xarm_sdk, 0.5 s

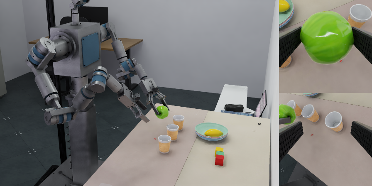R 542 -306 237, 41 55 -73, 44 -82 -37, 76. L 560 -61 155, 62 -38 -69, -51 -86 1, 72. Camera 1023 -1745 906, -32 88 -34, 94 34 0
right.set_servo_cartesian([541.8, -305.8, 237.0, -152.9, -35.0, 11.7])
right.set_gripper_position(695)
left.set_servo_cartesian([559.8, -60.6, 155.4, 178.9, -46.7, -29.7])
left.set_gripper_position(655)

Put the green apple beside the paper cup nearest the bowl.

right.set_servo_cartesian([541.8, -305.6, 237.1, -152.8, -35.1, 11.7])
right.set_gripper_position(707)
left.set_servo_cartesian([509.9, -83.8, 66.0, 179.8, -45.7, -37.5])
left.set_gripper_position(555)
